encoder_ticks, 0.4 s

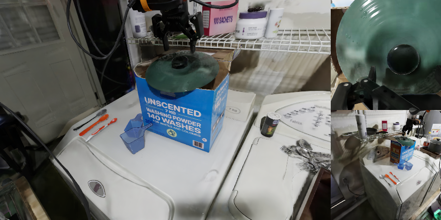R joints -86 20 78 -93 -17 110 -13, 622 -190 322, 23 3 -97, -11 99 0, 83. Camera 189 -485 453, 63 55 -55, 62 -78 -8
1069,2271,2939,988,1859,3302,1906,83

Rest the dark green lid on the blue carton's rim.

1070,2252,2950,1088,1881,3185,1886,83
